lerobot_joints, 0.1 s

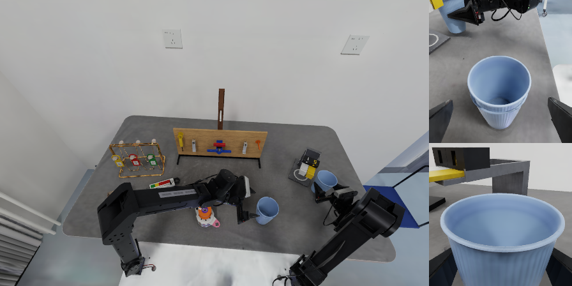R joints -48 120 35 76 -64 -8, 372 -479 81, 95 28 -11, 28 -96 0, 73. L joints -55 98 62 3 26 18, 211 -136 160, 5 -86 -50, -100 -6 0, 90. Camera -101 2 845, 67 4 -75, 7 -100 1
{"right_j1.pos": -47.5, "right_j2.pos": 119.9, "right_j3.pos": 35.3, "right_j4.pos": 76.2, "right_j5.pos": -64.1, "right_j6.pos": -7.5, "right_grip.pos": 81, "left_j1.pos": -54.6, "left_j2.pos": 98.3, "left_j3.pos": 62.2, "left_j4.pos": 3.3, "left_j5.pos": 26.1, "left_j6.pos": 17.6, "left_grip.pos": 100}

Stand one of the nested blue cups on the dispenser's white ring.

{"right_j1.pos": -42.8, "right_j2.pos": 119.6, "right_j3.pos": 37.7, "right_j4.pos": 73.3, "right_j5.pos": -60.9, "right_j6.pos": -7.3, "right_grip.pos": 69, "left_j1.pos": -54.6, "left_j2.pos": 98.3, "left_j3.pos": 62.2, "left_j4.pos": 3.3, "left_j5.pos": 26.1, "left_j6.pos": 17.6, "left_grip.pos": 100}
